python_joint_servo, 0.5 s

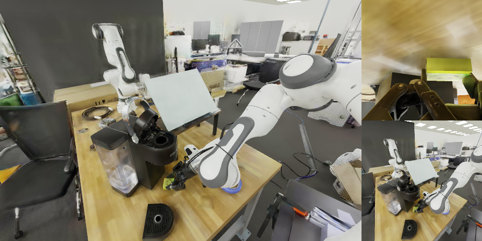R joints -48 69 44 -130 -13 207 -65, 593 120 19, 54 50 -67, -67 74 1, 52. Camera 243 395 617, 59 -63 -51, -74 -67 -3
arm.servo_j([-0.840, 1.200, 0.770, -2.277, -0.224, 3.618, -1.138])
arm.gripper.move(0.052)

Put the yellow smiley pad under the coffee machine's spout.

arm.servo_j([-0.820, 1.207, 0.766, -2.259, -0.202, 3.639, -1.142])
arm.gripper.move(0.072)
